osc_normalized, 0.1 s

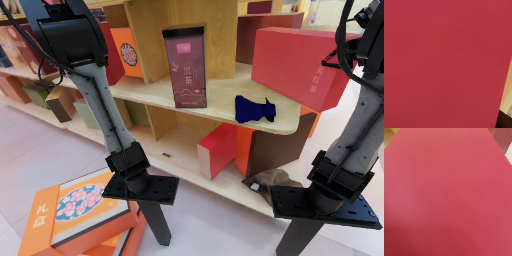R 307 -316 152, 76 46 -46, 51 -86 -1, 80. L 407 517 176, 97 22 -9, 23 -97 3, 54. Camera -256 -3 319, 78 19 -59, 17 -98 -9

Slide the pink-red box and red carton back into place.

[-0.002, 0.004, 0.004, -0.001, 0.000, 0.041, 0.22, -0.067, -0.055, -0.014, -0.008, 0.005, -0.037, 0.75]
